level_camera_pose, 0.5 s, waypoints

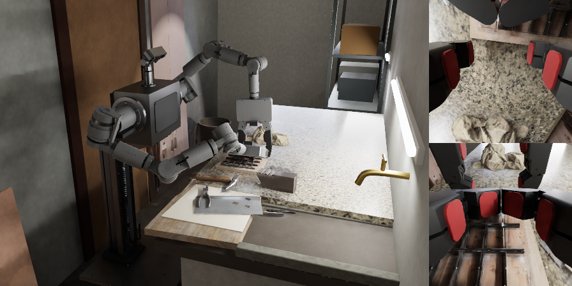R 204 750 1906, 30 40 87, 95 0 -32, 1. L 211 763 1945, 5 100 -1, -96 5 27, 106. Camera 798, 0 34 94, 100 0 0
R551687727530540587595500468001 L553691736505600499404505527106

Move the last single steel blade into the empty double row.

R551687727530540587595499467000 L553692737505600500404505527106
